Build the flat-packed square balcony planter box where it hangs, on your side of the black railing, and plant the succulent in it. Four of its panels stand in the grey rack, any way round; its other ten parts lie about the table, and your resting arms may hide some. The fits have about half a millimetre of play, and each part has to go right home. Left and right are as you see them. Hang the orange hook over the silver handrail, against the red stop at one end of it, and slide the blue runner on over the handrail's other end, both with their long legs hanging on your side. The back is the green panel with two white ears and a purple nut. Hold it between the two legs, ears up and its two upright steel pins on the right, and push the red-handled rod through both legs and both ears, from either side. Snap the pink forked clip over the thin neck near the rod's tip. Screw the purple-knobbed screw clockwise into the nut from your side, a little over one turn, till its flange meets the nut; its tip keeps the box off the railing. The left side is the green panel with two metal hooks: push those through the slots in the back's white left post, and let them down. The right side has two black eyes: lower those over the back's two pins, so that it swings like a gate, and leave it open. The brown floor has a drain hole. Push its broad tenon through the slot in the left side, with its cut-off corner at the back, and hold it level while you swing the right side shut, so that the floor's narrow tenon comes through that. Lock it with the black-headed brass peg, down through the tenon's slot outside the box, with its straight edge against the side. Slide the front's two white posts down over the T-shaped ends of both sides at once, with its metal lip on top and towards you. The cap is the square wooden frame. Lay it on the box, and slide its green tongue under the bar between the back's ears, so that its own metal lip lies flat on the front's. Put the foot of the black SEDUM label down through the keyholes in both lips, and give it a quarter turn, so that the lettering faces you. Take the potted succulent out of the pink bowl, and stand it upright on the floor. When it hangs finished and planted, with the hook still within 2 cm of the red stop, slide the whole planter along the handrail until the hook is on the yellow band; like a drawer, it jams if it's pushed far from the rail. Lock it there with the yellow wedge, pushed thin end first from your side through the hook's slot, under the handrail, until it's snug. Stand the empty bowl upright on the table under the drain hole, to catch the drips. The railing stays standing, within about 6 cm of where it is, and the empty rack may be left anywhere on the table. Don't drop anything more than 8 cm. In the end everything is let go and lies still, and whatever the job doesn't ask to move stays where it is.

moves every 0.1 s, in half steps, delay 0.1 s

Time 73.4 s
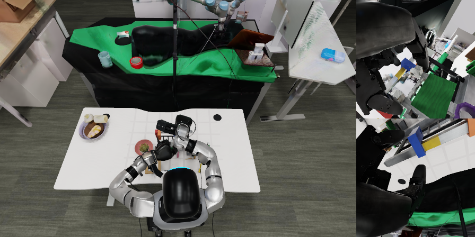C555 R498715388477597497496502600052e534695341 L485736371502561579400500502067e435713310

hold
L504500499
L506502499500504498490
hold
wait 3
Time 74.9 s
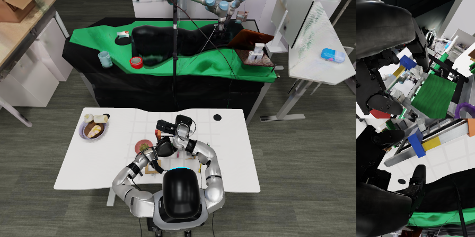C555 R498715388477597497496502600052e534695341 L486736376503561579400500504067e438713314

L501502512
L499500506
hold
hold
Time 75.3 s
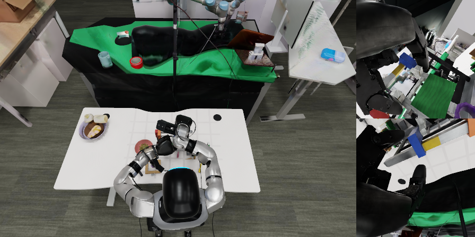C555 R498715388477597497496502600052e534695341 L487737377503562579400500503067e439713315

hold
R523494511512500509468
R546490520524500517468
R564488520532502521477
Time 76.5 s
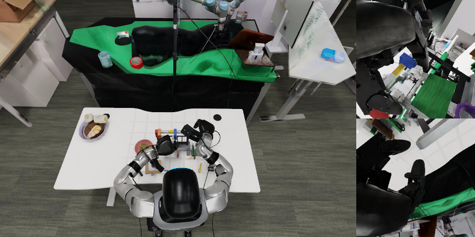C555 R528722388461589523510480597025e558715329 L487736378503561579400500503067e439713315

R544544476506502499500e521546448
R531552472503500497500e514544447
R526552471501500496500
R515556466499496496500
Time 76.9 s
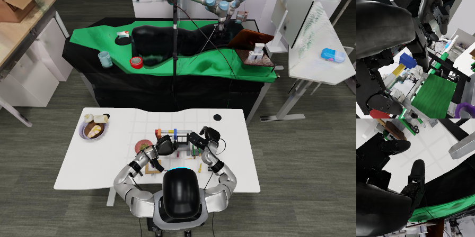C555 R534731384462590523512480597025e561722321 L487736378503561579400500503067e439713315

R507560461497494497500
R501560459495492497500
R496536472498492499500
R489536470496492501500
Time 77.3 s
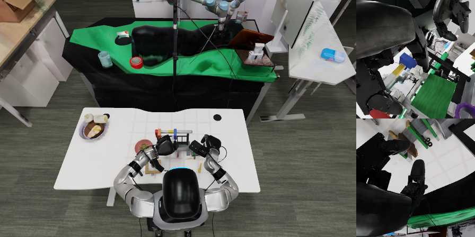C555 R536742377464592519510484598025e563727312 L487736378503561579400500503067e439713315

R483548461493490504500
R482564449489490505500
R483542463493490504500
R478540460493490504500
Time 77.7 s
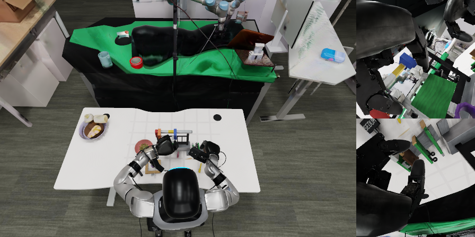C555 R535751371463592513505489599025e563729306 L487736378503561579400500503067e439713315

R474548451491490506500
R470556443490490509500
R467546446490490511500
R470540450490490509500
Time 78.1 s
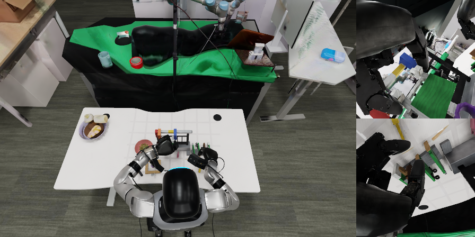C555 R532758364460592508502493600025e563731301 L487736378503561579400500503067e439713315

R472536451490492509500
R477524464494494508500
R478520468494494508500
R481520470494494508500
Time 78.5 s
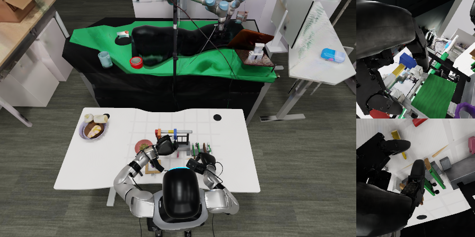C555 R529763359457590503499496600025e562732296 L487736378503561579400500503067e439713315

R480520468494496508500
R483518469493496506500
R483516471493496506500
R482514473493496506500
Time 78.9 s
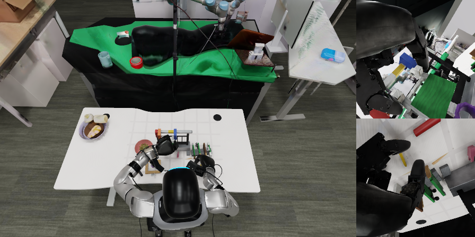C555 R528765356456590501498498600025e562733295 L487736378503561579400500503067e439713315

R482514473496496507500
R483516473494496508500
R486514476495496505500
R487508480495498505500
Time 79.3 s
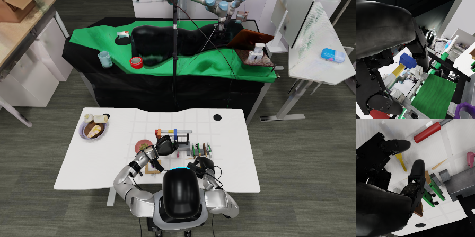C555 R527766354455589499497499600025e562733293 L487736378503561579400500503067e439713315

R488506482495498505500
R488506484495498505500
R490506484497498503500
R490506484
R491502488
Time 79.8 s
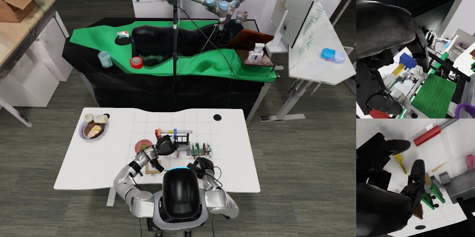C555 R526767352454589498496501600025e561733293 L487736378503561579400500503067e439713315

R495500495
R497500497
hold
hold
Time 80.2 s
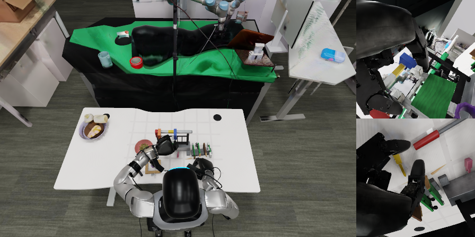C555 R526767352453588497496501600025e561733292 L487736378503561579400500503067e439713315

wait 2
R492512502
R486522503
R488522503500498500500
R492520502
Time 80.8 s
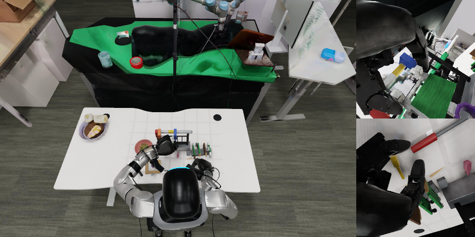C555 R524770352453588497496501600025e560734293 L487736378503561579400500503067e439713315

R490516502
R490516502
R494512501
R494512501
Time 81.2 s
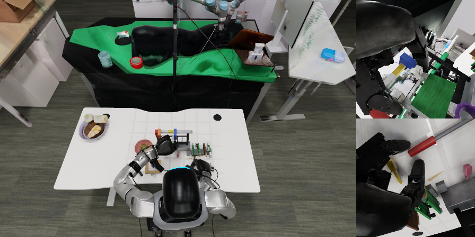C555 R523772352453588497496501600025e558735293 L487736378503561579400500503067e439713315

R492514502
R490516500
R494510499
R496508501
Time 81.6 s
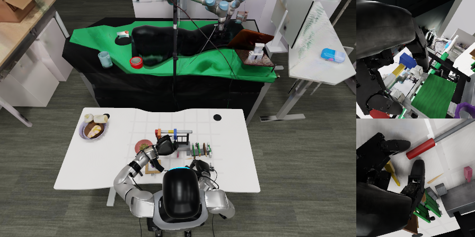C555 R522774352453588498495500600025e557735293 L487736378503561579400500503067e439713315

R498508500
R498508500
R498506499
R498506499
R498508499
R498508499
R498508499
R498508500
R498508500
R498508499
R498506499
R498506500
R498508499498500500477
R498508499498500500477
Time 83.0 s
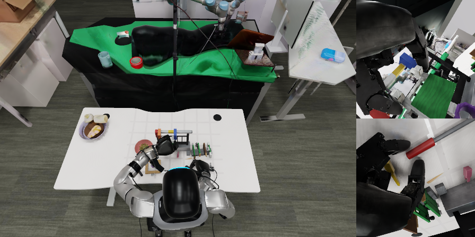C555 R522774352453588498495500600022e557735293 L487736378503561579400500503067e439713315

R501502494498500500481
R501500498498500500491
R503500495498498499491
R502500500500500498491
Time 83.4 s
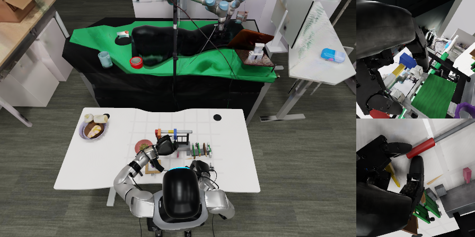C555 R521774351452588497496500600013e557735293 L487736378503561579400500503067e439713315

R502490500
R502482500
R500468500
R502460500
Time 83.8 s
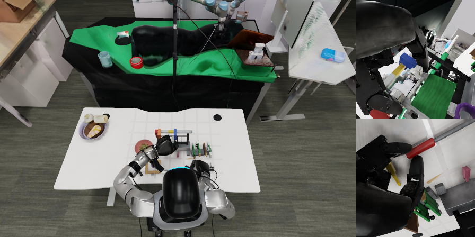C555 R521771351452588497496501600013e558735293 L487736378503561579400500503067e439713315

R502448501502498500491
R502438501
R502456501
R503478503
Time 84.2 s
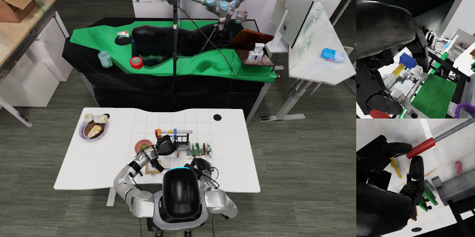C555 R522764351451587496495501600013e560734293 L487736378503561579400500503067e439713315

R503494503
R503498503
R503498503
R503496503
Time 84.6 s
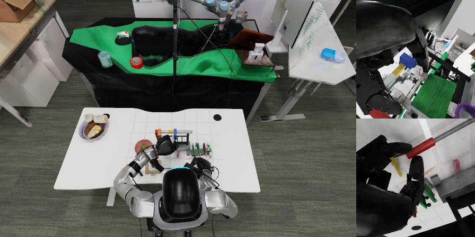C555 R522762351451587497495501600013e560734293 L487736378503561579400500503067e439713315

R501498504
hold
hold
hold
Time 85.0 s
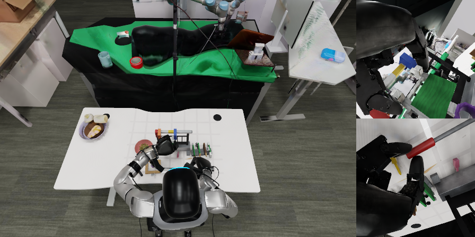C555 R522762351452588497495500600013e561733294 L487736378503561579400500503067e439713315

hold
R516494525514500497491
R532486548528500496491
R532484550528500496491
R538482549528500498491
R547478551533500499491
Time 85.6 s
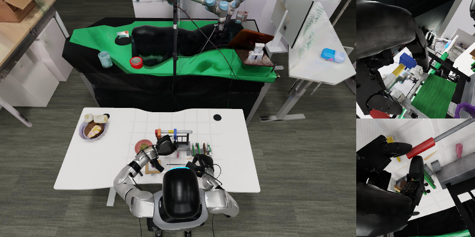C555 R526760357455589509494487599013e562733294 L487736378503561579400500503067e439713315

R540482540527502500491
R541480536529502500491
R548476538533504499491
R557468542540504495491
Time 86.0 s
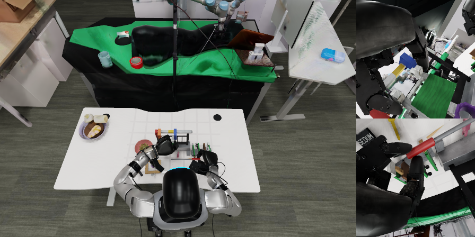C555 R533757364458587525493470595013e565731295 L487736378503561579400500503067e439713315

R557462542542506496491
R555456541542506496491
R550452540543506498491
R540444540545506500491
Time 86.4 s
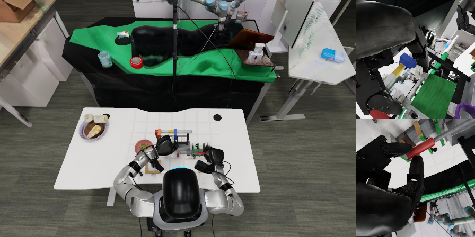C555 R541752370462580546493448585013e567729295 L487736378503561579400500503067e439713315

R534440541545504500491
R522434540546502502491
R511432537544502504491
R493430532545500508491
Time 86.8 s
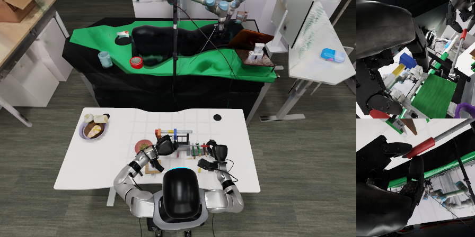C555 R545742376462565566493427568013e567729299 L487736378503561579400500503067e439713315

R482428529543496510491
R488452517528496508491
R499478506512500506491
R505492503
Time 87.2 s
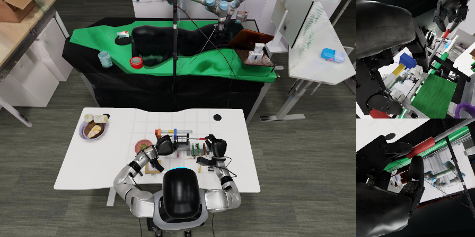C555 R542733380458548577495414551013e565729303 L487736378503561579400500503067e439713315

R505494503
R507492503
R507492503
R507492503
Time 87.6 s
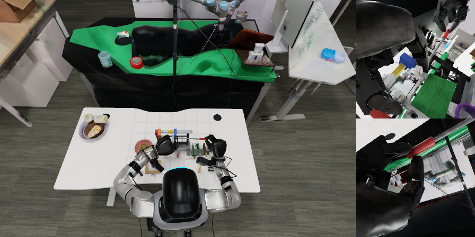C555 R542733380458548577495414551013e565729303 L487736378503561579400500503067e439713315

R505496503
R504496501
R502498501
hold
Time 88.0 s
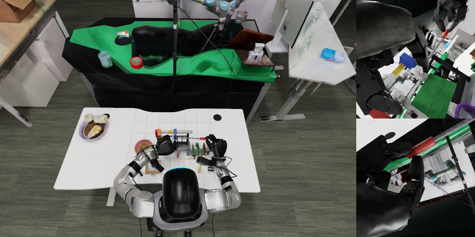C555 R542732380458547577496414551013e565729303 L487736378503561579400500503067e439713315

hold
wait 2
R500500500500494502491
R498500500501490504491
R498500500501490504491
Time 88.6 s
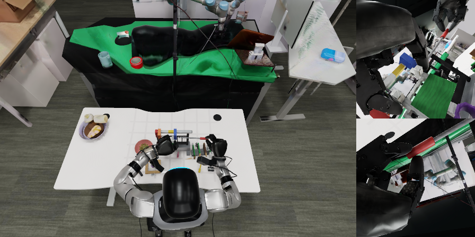C555 R543732381456546577496413550013e565729304 L487736378503561579400500503067e439713315

R498500499500494502491
hold
hold
hold
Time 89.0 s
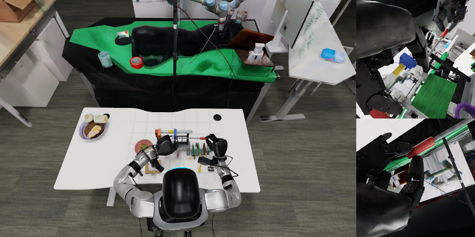C555 R543732381454546576496413550013e566728304 L487736378503561579400500503067e439713315

R492502500
R486504501499498502491
R480502501
R478502501
R475500500
R473500500
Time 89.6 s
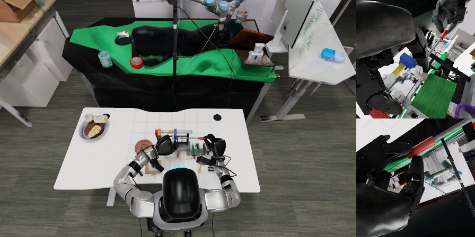C555 R540732381452545576498414550013e564729305 L487736378503561579400500503067e439713315

R473500500
R473500500
R471500499
R471500499
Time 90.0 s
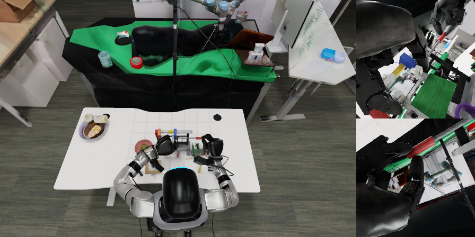C555 R537732381453545576498414550013e563730305 L487736378503561579400500503067e439713315

R467500499
R461500501
R457500500
R457500500
